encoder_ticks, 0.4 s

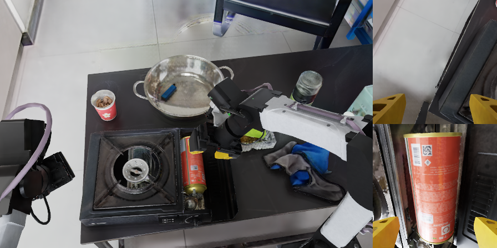R joints 30 97 69 -44 -21 41, 288 -59 106, 7 47 -88, -10 -88 -47, 68. L joints -6 57 65 -70 -14 -26, 227 316 229, 48 20 -86, 40 -92 1, 59. Camera -88 66 826, 55 -10 -83, -18 -98 0
2394,3155,2839,1547,1808,2510,68,1977,2701,2789,1253,1889,1749,59

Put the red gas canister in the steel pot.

2415,3184,2822,1585,1802,2525,69,1977,2701,2789,1253,1889,1749,60
